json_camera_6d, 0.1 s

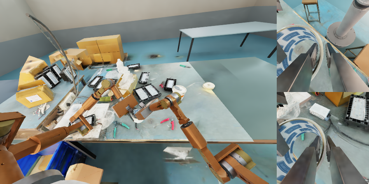R 21 138 675, -36 30 89, 73 -51 46, 8. L -31 180 636, 52 85 12, -73 51 -46, 13. Base. Head 19 43. Camera 705, -10 -74 -66
{"right": {"position": [0.021, 0.138, 0.675], "rotation": [-0.587, -0.809, 0.037, 0.727, -0.506, 0.463], "gripper": 0.008}, "left": {"position": [-0.031, 0.180, 0.636], "rotation": [0.454, -0.151, -0.878, -0.726, 0.508, -0.463], "gripper": 0.013}, "base": [0.000, 0.000, 0.000], "head": [0.331, 0.748]}

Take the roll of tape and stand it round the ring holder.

{"right": {"position": [0.021, 0.137, 0.675], "rotation": [-0.588, -0.808, 0.035, 0.726, -0.509, 0.462], "gripper": 0.000}, "left": {"position": [-0.031, 0.180, 0.636], "rotation": [0.454, -0.146, -0.879, -0.725, 0.512, -0.460], "gripper": 0.000}, "base": [0.000, 0.000, 0.000], "head": [0.330, 0.750]}
